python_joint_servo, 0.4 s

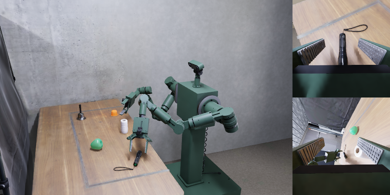R joints 140 -113 78 101 23 -74 -120, 639 -65 175, 66 74 -10, 13 -25 -96, 85. L joints -155 -116 114 -57 31 122 -74, 663 360 62, 32 52 -79, 85 -52 0, 85. Torso joints 0. Base. Camera 1097 1630 906, -34 -88 -34, -93 36 0
right.servo_j([2.437, -1.973, 1.358, 1.761, 0.403, -1.289, -2.094])
right.gripper.move(0.085)
left.servo_j([-2.713, -2.027, 1.985, -1.003, 0.549, 2.130, -1.288])
left.gripper.move(0.085)
torso.move(0.000)
base.move(0.000, 0.000, 0.000)

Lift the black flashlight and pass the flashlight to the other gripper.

left.gripper.move(0.084)
base.move(0.004, 0.000, -0.001)
